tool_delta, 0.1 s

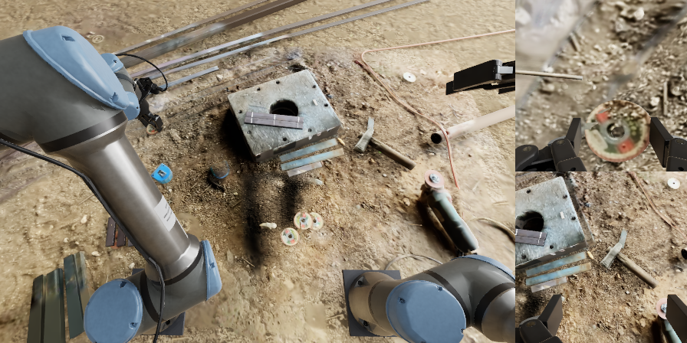R 381 335 297, 0 89 46, 100 -1 2, 88. L -420 822 536, 4 100 -2, 90 -4 -43, 60. Camera 813, 0 92 38, 100 0 0

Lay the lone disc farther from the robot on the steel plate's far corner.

L500500498499499500496
